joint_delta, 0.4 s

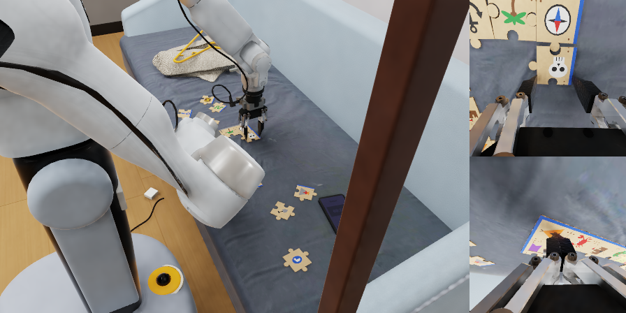R joints -21 75 -68 78 -91 17 -48, 397 84 11, 42 22 -88, -47 88 0, 0. L joints -11 -77 123 -35 118 -5 -39, 555 277 16, 0 -2 -100, 100 6 0, 50. Camera 81 -682 823, 30 70 -64, 92 -40 -1

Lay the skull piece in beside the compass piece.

L505501500509500503497489
